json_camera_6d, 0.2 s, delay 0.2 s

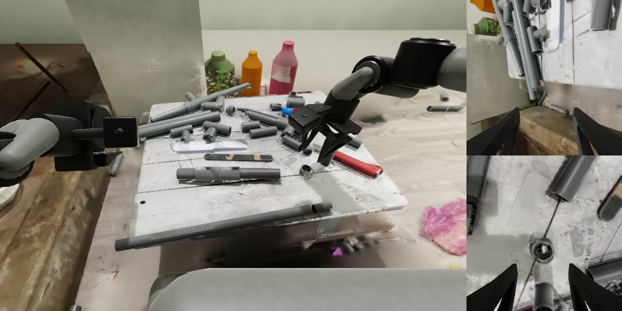R 180 -10 516, -23 76 61, -50 -63 59, 46. L -220 -31 427, 22 -4 98, 5 100 3, 48. Base. Camera 440, 0 -69 -72
{"right": {"position": [0.180, -0.010, 0.516], "rotation": [-0.834, 0.171, -0.525, -0.503, -0.627, 0.594], "gripper": 0.046}, "left": {"position": [-0.220, -0.031, 0.427], "rotation": [0.975, -0.045, -0.219, 0.052, 0.998, 0.028], "gripper": 0.048}, "base": [0.000, 0.000, 0.000]}

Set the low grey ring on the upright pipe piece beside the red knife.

{"right": {"position": [0.184, -0.001, 0.523], "rotation": [-0.835, 0.179, -0.520, -0.506, -0.618, 0.602], "gripper": 0.048}, "left": {"position": [-0.220, -0.031, 0.427], "rotation": [0.974, -0.044, -0.221, 0.051, 0.998, 0.030], "gripper": 0.048}, "base": [0.000, 0.000, 0.000]}
